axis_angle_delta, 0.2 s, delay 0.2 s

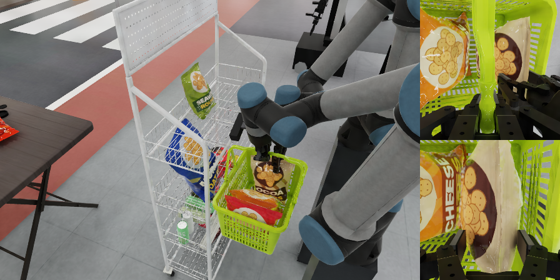R 261 15 880, -6 10 -99, -7 -99 -9, 53. L 297 107 987, -17 -30 -94, -1 -95 31, 5. Camera 186 848 1649, 30 -72 -63, -92 -38 0

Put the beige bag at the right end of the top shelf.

right position: 2.2 -0.7 -2.5; rotation: 1.00 -0.04 -0.01 5.7; gripper: 5.3
left position: 0.0 0.0 0.0; gripper: 0.0
